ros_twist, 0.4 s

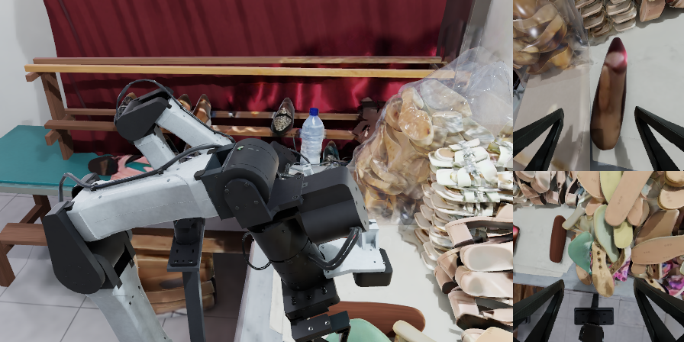R 269 -268 305, 45 2 -89, 0 -100 -3, 98. L 324 243 93, 76 12 -63, -6 -97 -25, 97. Camera 159 -651 763, 2 85 -52, 100 -3 0

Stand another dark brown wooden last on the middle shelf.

right_twist: {linear: {x: 0.000, y: 0.000, z: 0.000}, angular: {x: 0.00, y: 0.00, z: 0.00}}
right_gripper: {position: 0.098}
left_twist: {linear: {x: -0.016, y: 0.009, z: 0.011}, angular: {x: -0.41, y: -0.11, z: -0.13}}
left_gripper: {position: 0.098}
